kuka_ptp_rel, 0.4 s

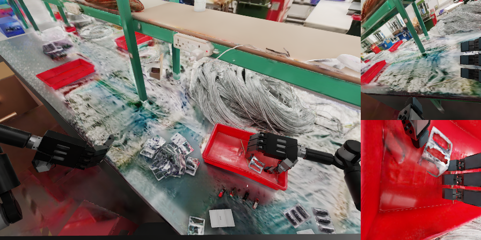R joints 103 -47 -66 -53 -69 -89 72, 468 -385 18, 9 -5 -99, -86 -51 -5, 60, tips -111 -57 136, -126 -132 135, -97 -147 135, -72 -164 129. L joints -86 -55 -149 113 -93 -132 -48, 464 420 197, 89 31 -35, 31 -95 -5, 114, tips -111 41 144, -161 174 130, -136 197 129, -109 215 122. Torso joints 28. Base. Camera 41 -2 768, 70 1 -72, 0 -100 -1

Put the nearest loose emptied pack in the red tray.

R: PTP_REL {A1 -0.48, A2 0.02, A3 0.10, A4 -2.15, A5 0.21, A6 0.31, A7 1.76}
R: GRIP(79.6)
R: SET_thumb({thumb_x -0.6, thumb_y 4.9, thumb_z 2.6})
R: SET_index({index_x -9.0, index_y -11.1, index_z 2.7})
R: SET_middle({middle_x -12.6, middle_y -16.3, middle_z 1.7})
R: SET_ring({ring_x -12.8, ring_y -17.5, ring_z 0.3})
